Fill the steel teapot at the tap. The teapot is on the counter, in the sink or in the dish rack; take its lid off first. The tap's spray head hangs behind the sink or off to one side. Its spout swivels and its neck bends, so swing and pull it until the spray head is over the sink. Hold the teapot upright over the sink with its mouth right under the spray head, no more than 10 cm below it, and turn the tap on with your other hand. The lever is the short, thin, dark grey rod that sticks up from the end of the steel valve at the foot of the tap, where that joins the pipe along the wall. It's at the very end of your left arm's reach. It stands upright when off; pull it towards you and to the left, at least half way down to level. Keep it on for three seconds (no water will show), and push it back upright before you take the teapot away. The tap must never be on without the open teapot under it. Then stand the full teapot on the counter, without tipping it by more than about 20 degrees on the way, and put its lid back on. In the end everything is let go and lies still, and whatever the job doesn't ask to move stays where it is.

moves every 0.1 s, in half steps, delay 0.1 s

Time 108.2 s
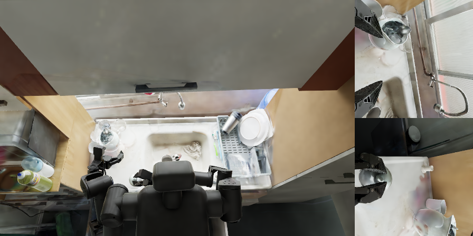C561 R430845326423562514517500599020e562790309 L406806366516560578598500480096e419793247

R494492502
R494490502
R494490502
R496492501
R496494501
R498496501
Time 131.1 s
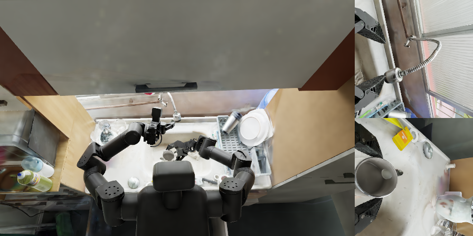C561 R480856367423562489487500599086e585772322 L483786406524563574596494474076e395762323

R529448528501518502490 L468518506513510515500
R530450527501516502490 L474520509513510512500
R533444530501518502490 L475524513514512514500
R534444531503518500490 L473528512513510515500
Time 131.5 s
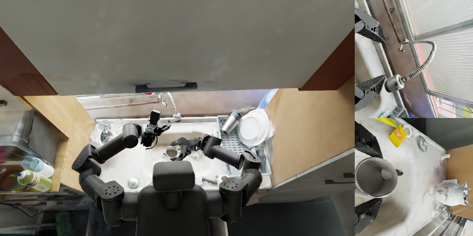C561 R486846372422562500501501600086e594768319 L476789409524557579594508466076e391760319

R534444531503516500490 L477532517507508512500
R534438534501518502490 L478540521505510509500
R532444535503518500490 L475538523505508509500
R526450531503516500490 L472546529503506510500
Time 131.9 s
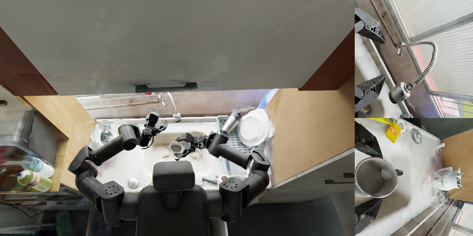C561 R493836378423562510514500599086e601763316 L472794414525554581590517461076e388760317

R520456530501516502490 L471552537504506507500
R520456533503518500490 L467556541504506507500
R512468524503512500490 L475540523501504507500
R508468528503506503490 L486540527501504507500
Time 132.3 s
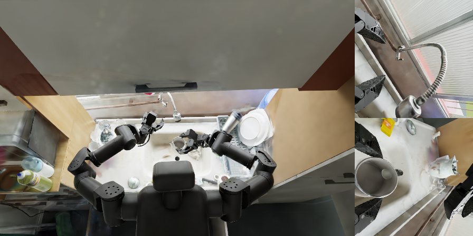C561 R497829382424563519524500597086e605759315 L467803421526553581587523457076e387760316

R508466538501508502490 L490542545505506506500e518518506
R510462543503510500490 L489548543502506506500e521520506
R502462548503508500490 L504548541
R497466552503506500490 L517544551
